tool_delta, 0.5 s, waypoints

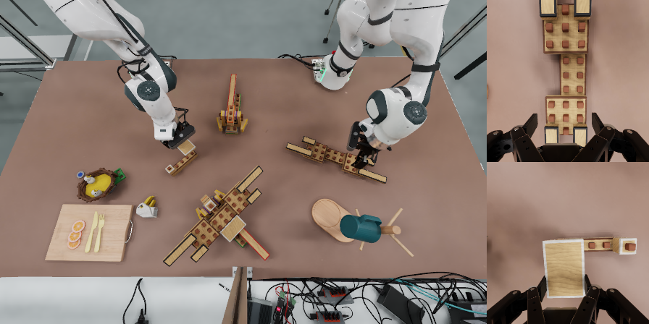R -309 843 409, -2 100 -2, -71 -3 -71, 64. L 493 847 327, 1 100 -1, 37 1 93, 89. Camera 939, -2 94 34, 100 2 0

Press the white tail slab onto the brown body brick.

R526482515503500501460 L500500500500500500501
